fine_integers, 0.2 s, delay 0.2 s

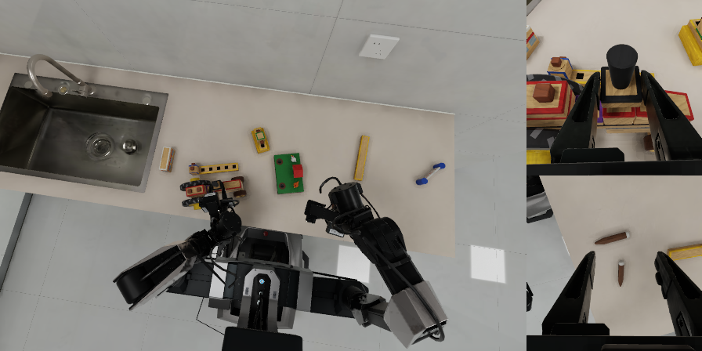R 288 -178 233, 22 12 -97, 96 -18 20, 49. L 326 196 157, 90 29 -34, 31 -95 1, 31. Camera 239 20 950, 18 3 -98, 13 -99 -1
28847,-17753,23282,23468,19702,3827,4947,32589,19646,15685,-24050,-3870,-16914,3079

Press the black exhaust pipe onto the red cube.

28840,-17746,23267,23460,19705,3825,5006,32534,19725,15197,-23971,-3860,-16791,0
